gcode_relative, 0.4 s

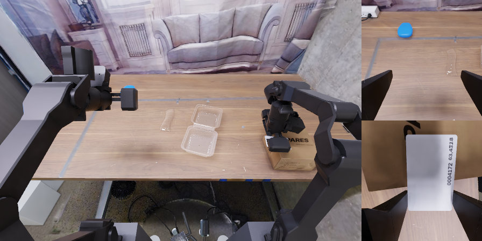R 327 -318 89, -3 -17 -98, -98 18 0, 53. L 355 246 284, 76 -1 -65, -2 -100 -1, 86. Camera -64 31 633, 68 0 -73, -1 -100 -1

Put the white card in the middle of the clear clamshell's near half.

T1 G91 G1 X0.0 Y0.0 Z0.0 A0.0 B0.0 C0.0 S44.0
